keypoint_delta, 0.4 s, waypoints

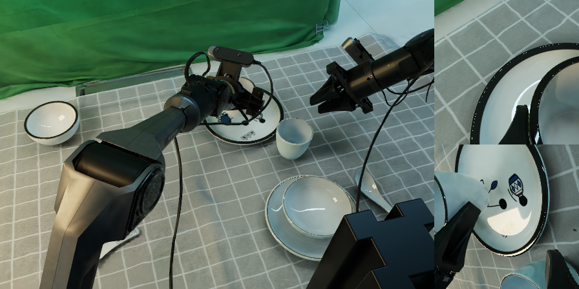R 218 575 584, -70 70 12, 70 71 -8, 25. L 45 584 617, 29 66 69, 92 0 -39, 73. Camera 661, 0 77 63, 100 0 0

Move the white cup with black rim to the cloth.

R502497500494493498499500498 L500473499467493521543494490
